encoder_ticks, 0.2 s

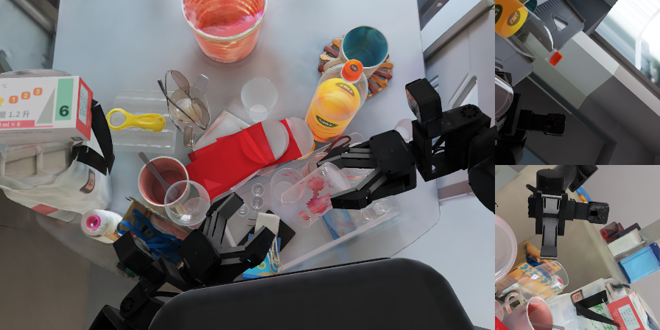R joints 13 -42 4 -119 -36 37 76, 266 -123 251, -16 97 -19, 87 5 -49, 61. L joints 30 41 -40 -124 48 -17 -15, 236 0 267, 60 -79 14, -66 -38 65, 87. Camera 159 20 898, 23 -3 -97, -14 -99 0
2195,1567,2099,691,1639,2468,2909,61,2389,2517,1596,633,2598,1850,1873,87

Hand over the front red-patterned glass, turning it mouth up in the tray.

2208,1602,2083,700,1596,2486,2901,48,2400,2490,1587,659,2618,1817,1838,88
